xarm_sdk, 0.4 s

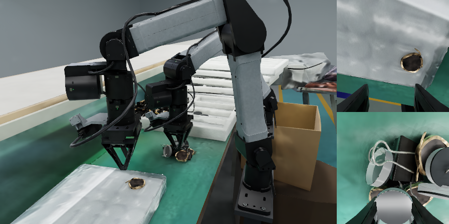R 246 114 43, -2 -2 -100, -8 -100 3, 34. L 280 387 128, -1 0 -100, 30 -95 0, 51. Camera 1 836 411, 34 -88 -32, -93 -36 -1
right.set_servo_cartesian([246.3, 114.4, 43.3, 178.5, 1.0, -4.6])
right.set_gripper_position(297)
left.set_servo_cartesian([279.6, 387.2, 128.0, -180.0, 0.9, 17.4])
left.set_gripper_position(440)

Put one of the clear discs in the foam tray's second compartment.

right.set_servo_cartesian([249.2, 119.5, 96.3, 179.3, 0.7, -4.5])
right.set_gripper_position(256)
left.set_gripper_position(430)
